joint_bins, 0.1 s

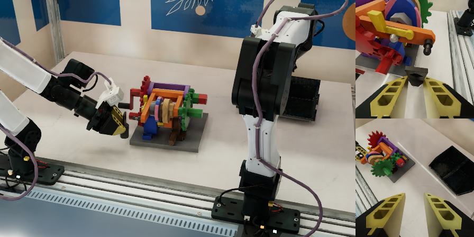R joints -10 69 68 -64 -35 -50, 270 -254 230, 44 50 -75, 75 -67 -1, 33. L joints -27 64 15 4 39 29, 181 96 71, 22 -80 -55, -96 -29 4, 25. Camera -816 -344 756, 82 23 -52, 27 -96 0

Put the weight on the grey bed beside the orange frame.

128 128 128 128 128 128 93 126 129 129 130 126 127 0
